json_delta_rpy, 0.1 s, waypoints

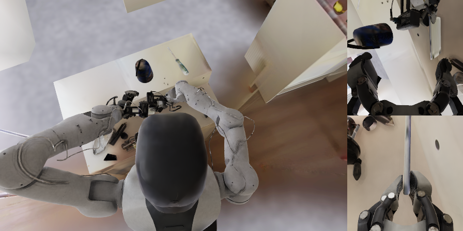R 444 92 60, -15 78 -61, 98 3 -20, 11. L 405 153 283, 53 -37 -76, -77 15 -62, 103. Camera 43 -19 1200, 29 -2 -96, -8 -100 -1

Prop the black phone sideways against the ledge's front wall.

{"right": {"position": {"x": -0.4, "y": -0.8, "z": -1.1}, "rotation": {"roll": -0.4, "pitch": 0.5, "yaw": -0.3}, "grip": 0.00}, "left": {"position": {"x": 0.6, "y": -0.1, "z": 0.5}, "rotation": {"roll": 0.0, "pitch": 0.2, "yaw": 0.2}, "grip": 0.87}}
